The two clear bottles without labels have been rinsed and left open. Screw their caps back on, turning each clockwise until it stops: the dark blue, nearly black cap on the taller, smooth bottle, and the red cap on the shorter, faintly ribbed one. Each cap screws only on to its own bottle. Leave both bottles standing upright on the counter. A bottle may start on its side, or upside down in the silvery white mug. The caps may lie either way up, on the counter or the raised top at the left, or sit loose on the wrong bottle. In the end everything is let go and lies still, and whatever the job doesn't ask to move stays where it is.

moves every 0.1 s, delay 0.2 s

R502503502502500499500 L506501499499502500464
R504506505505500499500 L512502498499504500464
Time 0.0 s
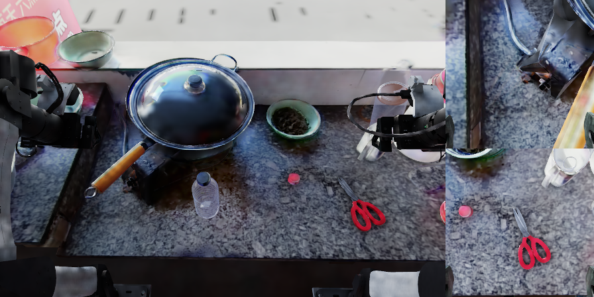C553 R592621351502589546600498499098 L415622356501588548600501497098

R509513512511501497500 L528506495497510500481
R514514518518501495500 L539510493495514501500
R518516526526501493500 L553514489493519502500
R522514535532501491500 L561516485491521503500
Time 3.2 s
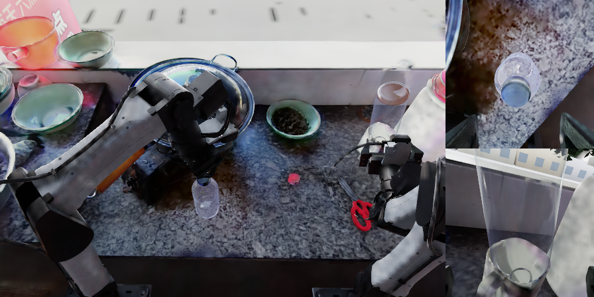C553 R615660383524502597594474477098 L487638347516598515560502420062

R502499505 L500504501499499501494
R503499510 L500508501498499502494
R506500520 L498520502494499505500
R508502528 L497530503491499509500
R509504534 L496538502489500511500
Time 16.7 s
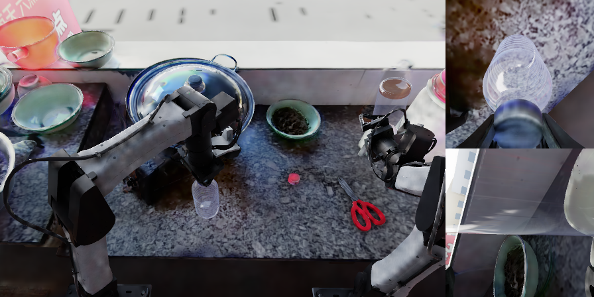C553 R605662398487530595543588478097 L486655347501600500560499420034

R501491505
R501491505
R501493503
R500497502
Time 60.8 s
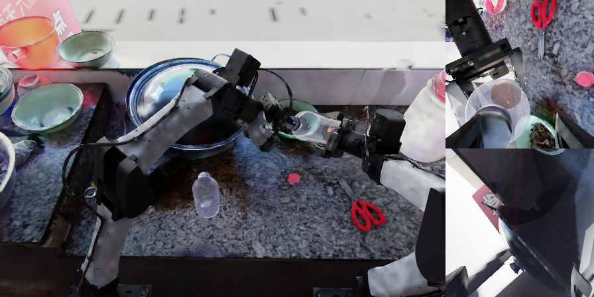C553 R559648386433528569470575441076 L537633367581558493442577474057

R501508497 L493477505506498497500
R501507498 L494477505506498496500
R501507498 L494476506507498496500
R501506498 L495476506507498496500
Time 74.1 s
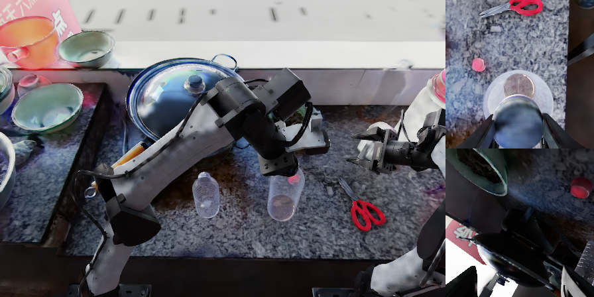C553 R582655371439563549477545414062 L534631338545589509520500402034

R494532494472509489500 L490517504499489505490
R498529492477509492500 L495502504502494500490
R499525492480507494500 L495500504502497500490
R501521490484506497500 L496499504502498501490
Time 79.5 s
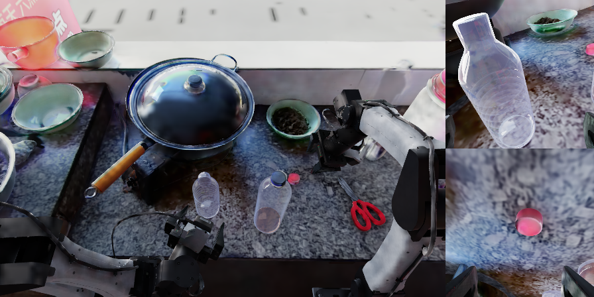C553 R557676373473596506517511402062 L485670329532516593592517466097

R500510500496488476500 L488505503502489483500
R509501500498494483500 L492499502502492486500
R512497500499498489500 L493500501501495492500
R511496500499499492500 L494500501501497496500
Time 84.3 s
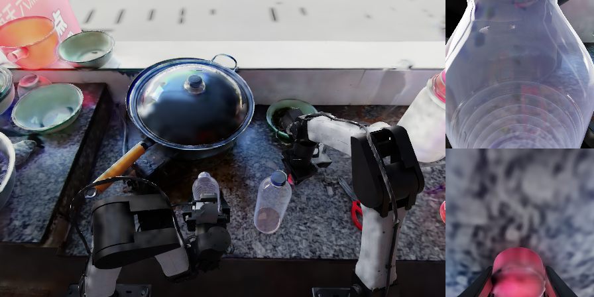C553 R554695373501600498536498407035 L486676350495509599600501505071

R500501500500500501484 L500499500500500500484
R500500500500500501492 L500499500500500500484
R499500500500500501492 L500499500500500500492
R499501500500500500492 L500499500500500500492
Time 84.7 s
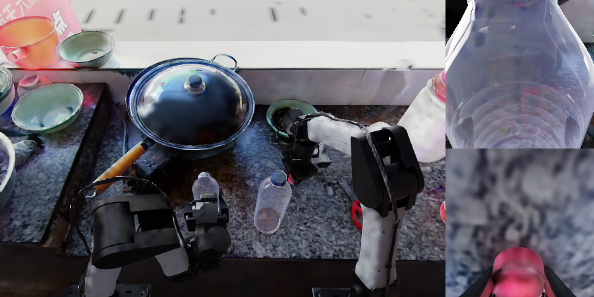C553 R554695373501600498536498407035 L486676350495509599600501505069

L500499500500500500492
hold
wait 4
R500496500 L500496500
R500491500 L500493500
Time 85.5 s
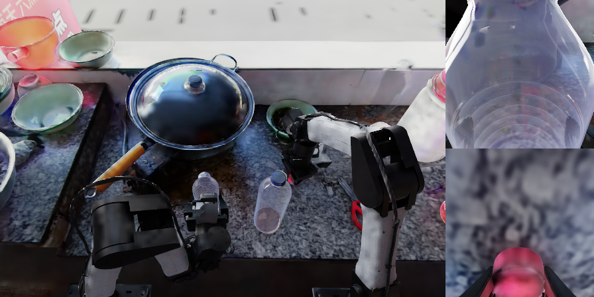C553 R554695373501600498536498407035 L486676350495509599600501505069

R498477500500497500490 L500484500
R495463500501493500490 L501478500499502501490
R487446499503478499490 L503475499497509505490
R478433497506464498490 L506476498495517509490
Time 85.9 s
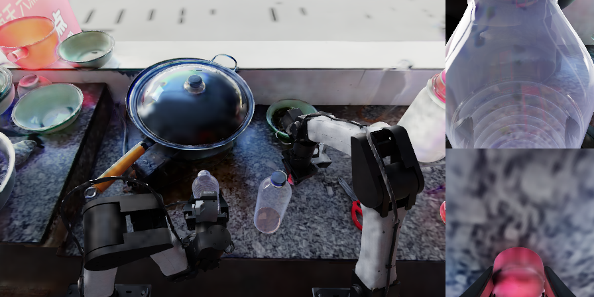C553 R553694372500600497538497407035 L486672350496509600600500504069

R468423494509446496490 L509486495494529517490
R463418491512434493490 L514495492494539522490
R463419490513426490490 L520501490497548526490
R465422489513422488490 L527502487501554526490
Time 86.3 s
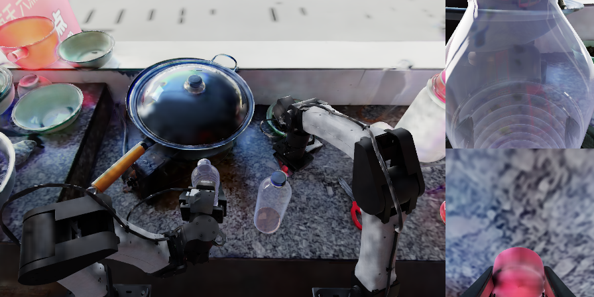C553 R542678372499600504574503432035 L486662350516513598598506484069

R467424490513420485490 L530503484505555523490
R468424490513420484490 L532504480508554520490
R469425488514419482490 L529505478508545515490
R470429486514419481490 L525503478507536510490
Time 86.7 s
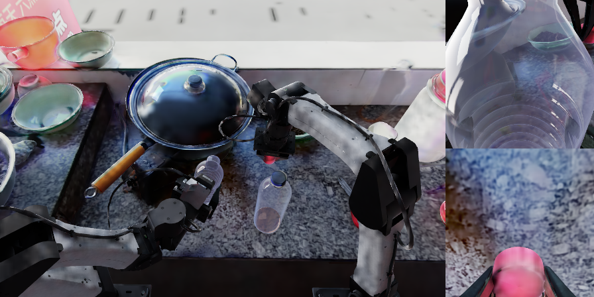C553 R526658370499599517600500505035 L490659351552519583579526444069

R476445481512420479490 L519502480505525505490
R480458477510420478490 L512500485503516502490
R488471469509419478490 L508499490502509500490
R490475466509418480490 L504499494502505499490
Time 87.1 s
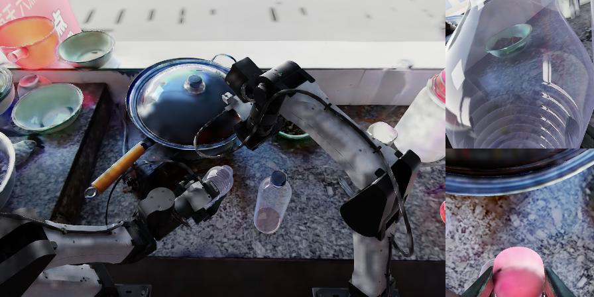C553 R513638364492596528557481580035 L495661347572521566558535426069

R491475462510417483490 L502498496501503499490
R492468459512416487490 L501498497
R491464456514416490490 L501498498
R490465456515416491490 L500498499
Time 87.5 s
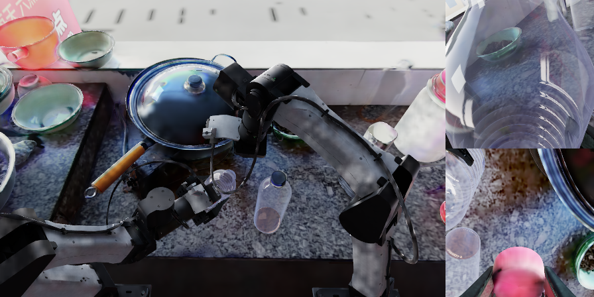C553 R510637355489596526488473596035 L496661346574522564555535424069

R489469459516422492490 L500497500
R490473463515427493490 L501496501
R494478471512444496490 L501497501
R497480477510457498490 L500498501
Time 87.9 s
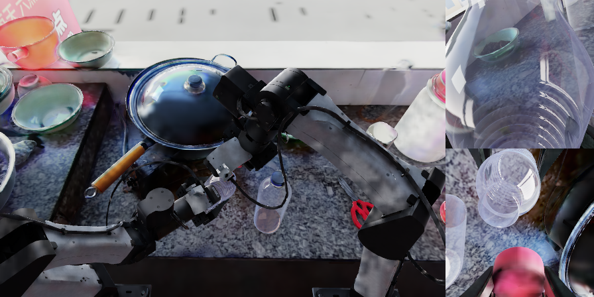C553 R506630344478595523423469555035 L496661346574521564555535424069

R501482483507474500490
R503483487505484501490
R504484489503492502490
R505485490503495503490
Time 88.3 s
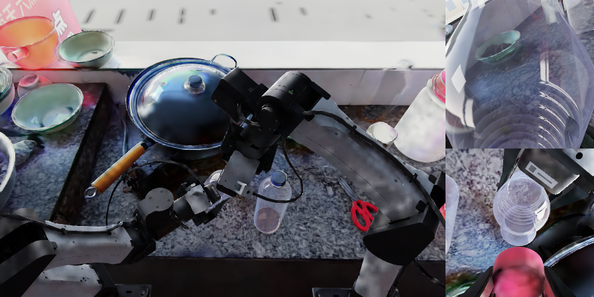C553 R505629341474594520408470524035 L496660346574520564555535424069

R505485491502497503490
R505485491502498503490
R504485492502499503490
R502489494
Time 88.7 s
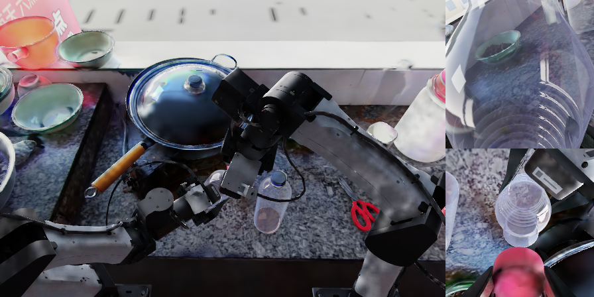C553 R505628340473594521407469522035 L496660346574520564555535425069

R501494498
R500498500
hold
hold
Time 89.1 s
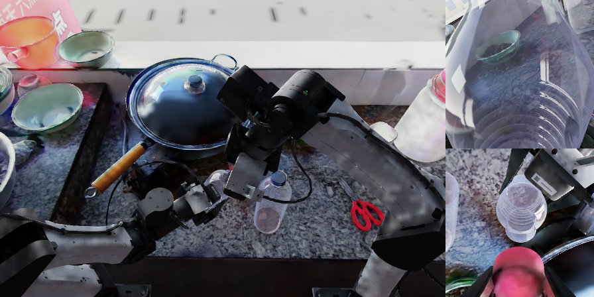C553 R506626338471593521408467520035 L496660346574520564555535425069

R496508501501499500508
R493515500502497500500
R489527501503495500500
R485532504505494500500
R483531509505496501500
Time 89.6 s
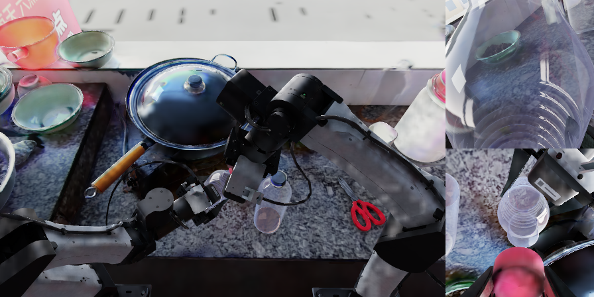C553 R506631336472594520407469518035 L496660346574520564555535425069

R482527513505498503500
R485521514505500503500
R489520512504500501500 L501496500
R493516508 L502493501502500497490
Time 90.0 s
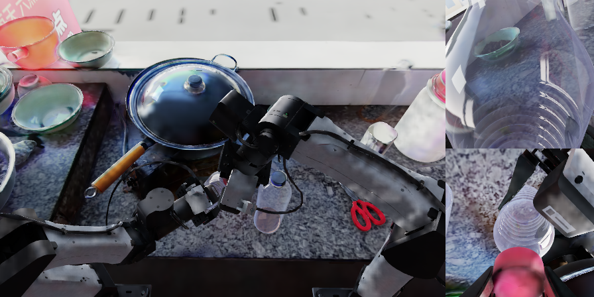C553 R502638338470593522407467515035 L496662346574523564555535424069

R493513504 L503492501502500497490
R495510502494517505500 L502495500
R496510502488534509500 L502497500
R496510502483549513500 L501497500
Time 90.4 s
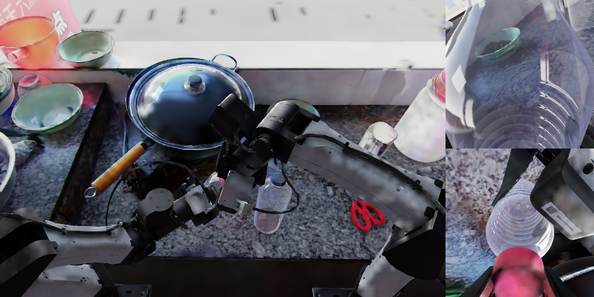C553 R501640339471593524408466518035 L496662345574522563555535424069

R495508503480560517500 L500495502
R493508504478567519508 L499495504502498499490
R493508504477570520500 L499494504502498499490
R493508504477569520500 L499495503
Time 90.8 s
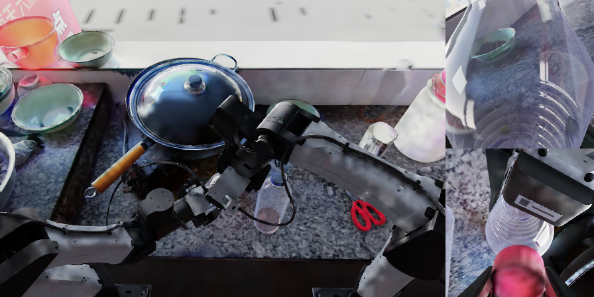C553 R502640339472593523426463557036 L496662345575522562554535423069

R494508503477568519500 L501495501
R494509502477565518500 L502496499
R495509502477565518500 L502496499
R495509501477564518500 L502497499
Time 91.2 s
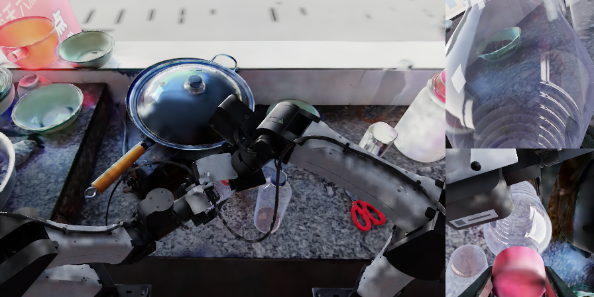C553 R501640339471593524483470594036 L496661346573521565556536425069

R495509502477564518500 L502497499
R495509502477564517500 L503497498
R495509502478564517500 L502498498
R495509503478564517500 L502498498
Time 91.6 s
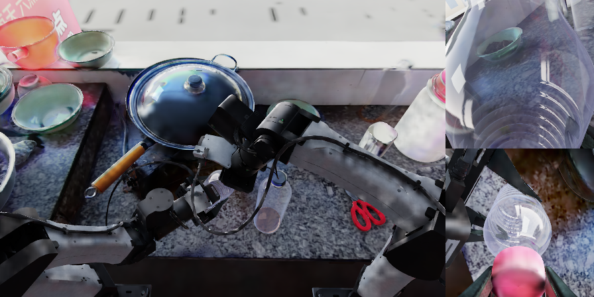C553 R501639339471593523544491589036 L495661346573521565556536425069

R496509503478564517500 L502498499
R496509503477566517500
R496509504476569517500 L500502499
R497509504476572518500 L499503499
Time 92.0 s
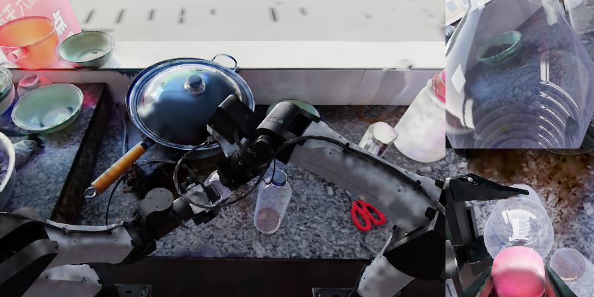C553 R500639339470593522587516547036 L496660346575519564555536425069

R497509504475573518500 L499503499
R497509504476573518500 L499503500
R497509504476572518500 L498503500
R497510504477568516500 L498503501
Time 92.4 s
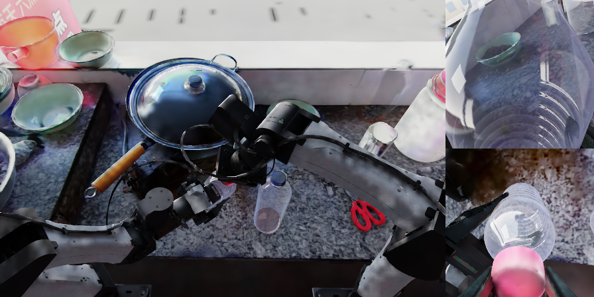C553 R500639339469593521591535478036 L496660346575519563555536424069

R497509504478565516500 L498503501
R498508504485547511500 L499503500
R499507504490530506500 L499503500
R500504504495518503500 L498502501
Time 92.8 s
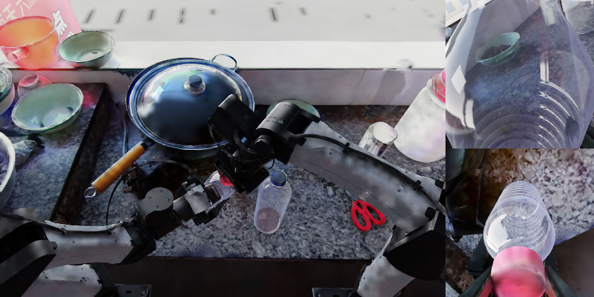C553 R500639339469593521557536426036 L497660345575520563554536424069

R501500503497513502500 L497502502
R503495503498509501500 L498502502
R504491502499507500500 L498502501
R504493502499506499500 L498503501
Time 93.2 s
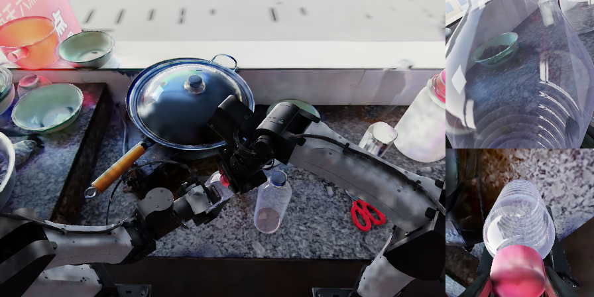C553 R500639339468593520548534419036 L497660345576519562554536424069

R505498503500505498500 L497508501498498502490
R505502503500505498500 L496513501497498503490
R505504504500505498500 L496514501497498504490
R505504504500505498500 L496514501497498504490
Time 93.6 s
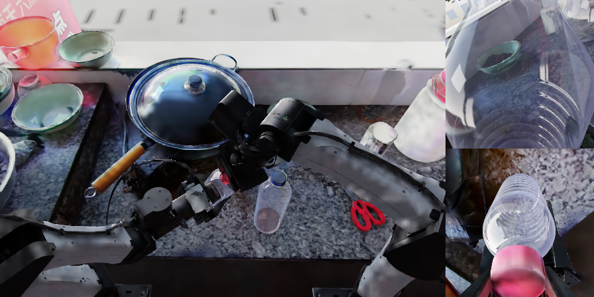C553 R500636338467592520547535419036 L497657345576515563555536424069

R505504504500505497500 L496513501497498504490
R504504504500504497500 L496513501497498504490
R504503504500504498500 L496513501497498504490
R504502504500503498500 L496512501497498503490
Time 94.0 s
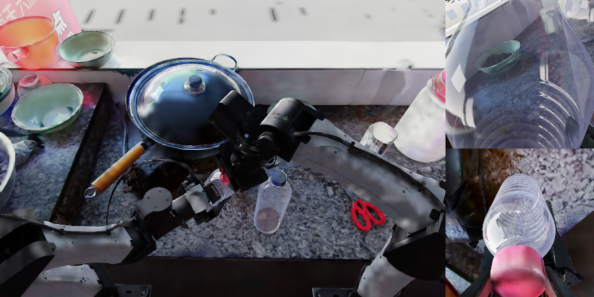C553 R500637338467592520546534418036 L498657345576516563555536424069

R503500503 L496510501498498503490
R501499501 L496509501498499503490
R501498501 L497508500498499503490
R501497500 L497507500
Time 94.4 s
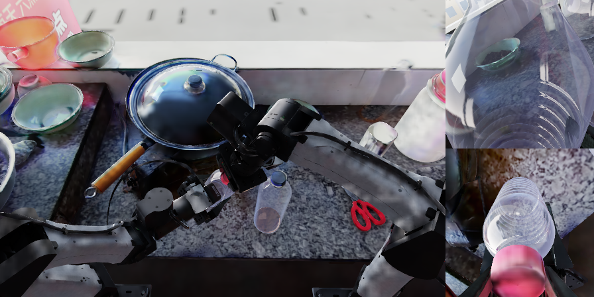C553 R500638339469593521545533417036 L497658345576517563555535424069

R501497500 L497506500
R501497500 L497505500
R501497500 L498504500
R501497500 L498504500
R501497500 L498504500
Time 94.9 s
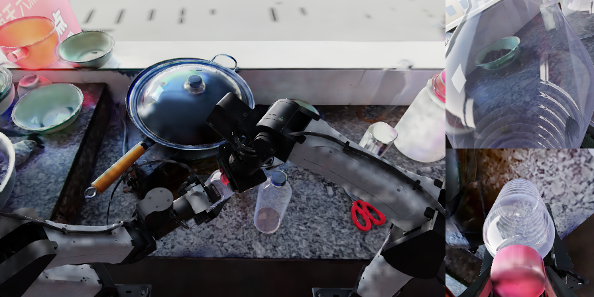C553 R500638339469593521545533417036 L497658345576517563555535424069

R501497500 L498505500
R501498500 L498505500
R501498500 L498505500
L498505500
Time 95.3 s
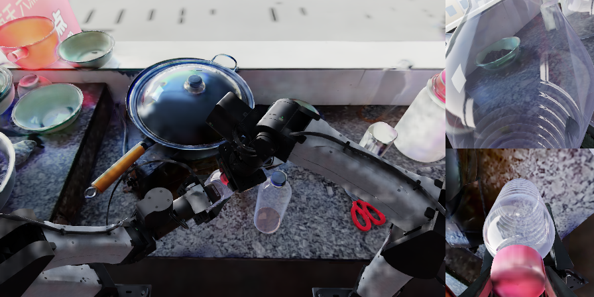C553 R500637339469593521545534417036 L497658345576517563555535424069

L498506500
L498506500
L498506500
R501499500501500500520 L498506500
R501499500501500500520 L498506500
R499501500500499501512 L503499498
R495504501 L516474497506507491490
R493506501 L519466497508508488490
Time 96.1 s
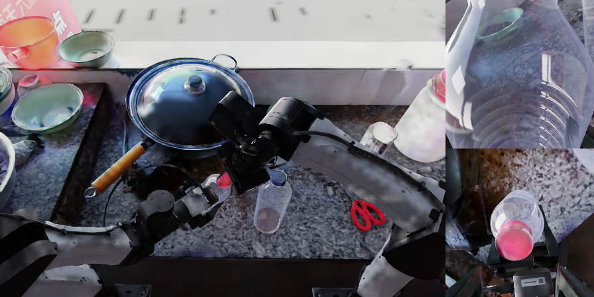C553 R503636338471593523544534417055 L492669346568531567557536426069

R493507501 L518466498508507488490
R495503499 L516469499507506490490
R497499498 L511475500506504492490
R505489493 L507483499504503494490
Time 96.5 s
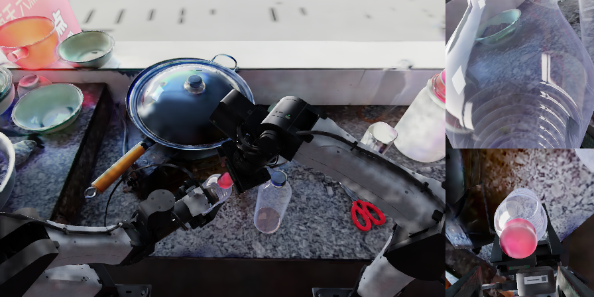C553 R502635339470593523544535417055 L494665346571526565556535425069

R511480489 L503491499503501497490
R522470481500497499500 L499499496501496497490
R532465473501496499500 L496506493499491496490
R540468468501495499500 L493516494495479491490
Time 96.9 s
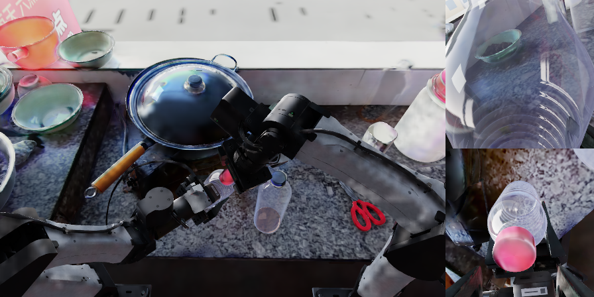C553 R503632337469592522544535417055 L497660346575519564555535424069

R542473467502495499500 L488526499492468488490
R533483473501495498500 L490525513491457481490
R525495479499496497500 L489516528492448475490
R513504488498497495500 L491504539496450472490
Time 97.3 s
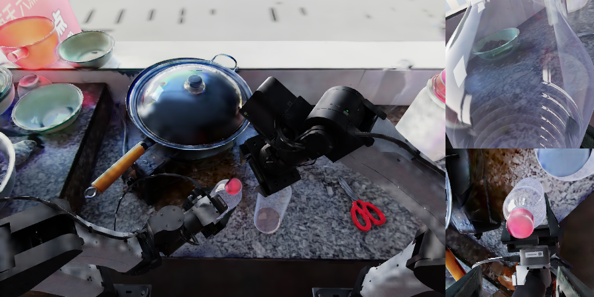C553 R516619328465590525545540420055 L501670341562520576572525435069

R506508493497498495500 L491497542499455472490
R503507496498498496500 L485504530499467480490
R502506497498498497500 L482514518499477489490
R501506497498498497500 L481518509499486496490
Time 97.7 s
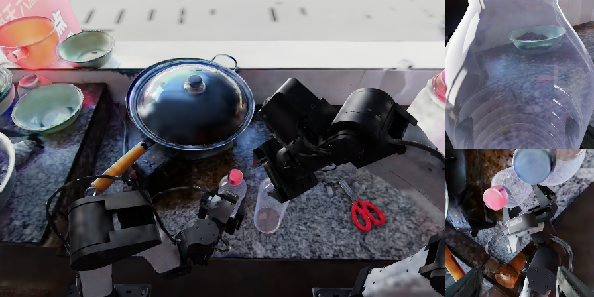C553 R518619327466591524547539420055 L504671350536510593593504463069

R501506497498498497500 L485518505499491499490
R500505498498499498500 L488512503499494500490
R500505499 L490509503500495501490
R499504499 L491508503500495502490
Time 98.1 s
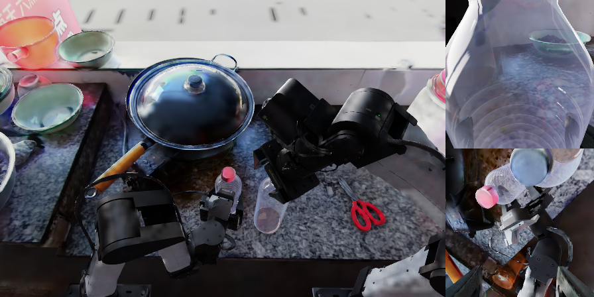C553 R519620326467592523548537421055 L502674352529508595596498471069

R499503500 L491509502499496504490
L491509502499496504490
L491509502499496504490
L491509502499496504490
